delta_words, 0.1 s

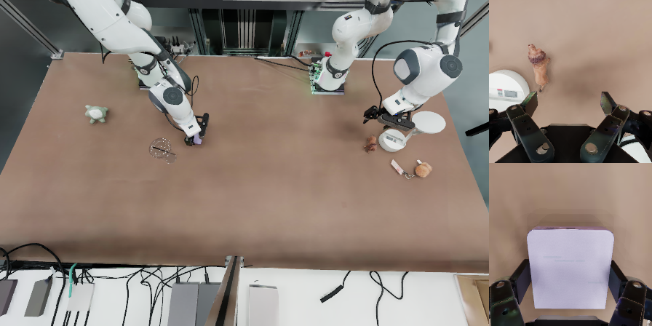R -262 915 453, -2 100 2, -17 2 -99, 75. L 606 776 448, 0 100 0, -93 0 38, 85. Camera 933, 1 95 32, 100 -1 0

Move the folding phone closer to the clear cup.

R right 6 down 7 near 14 tipnear 1 ccw 1 tipright 1 close 41 L close 1
